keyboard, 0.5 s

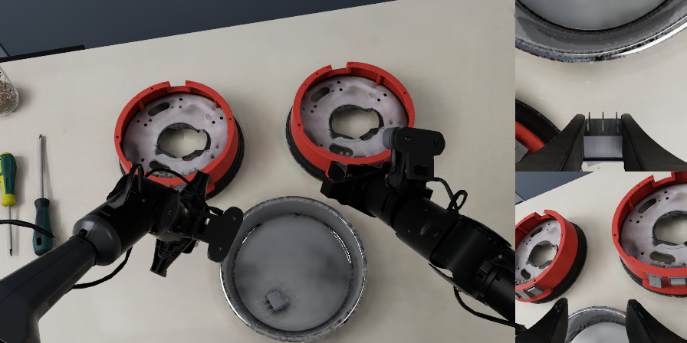R 100 642 303, -43 58 69, 87 48 13, 41. L -134 782 261, 12 99 11, -41 15 -90, 25. Camera 852, -4 90 43, 100 4 0

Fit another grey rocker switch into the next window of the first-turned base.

L> d67 r40 w29 k10 q30 l20 x25
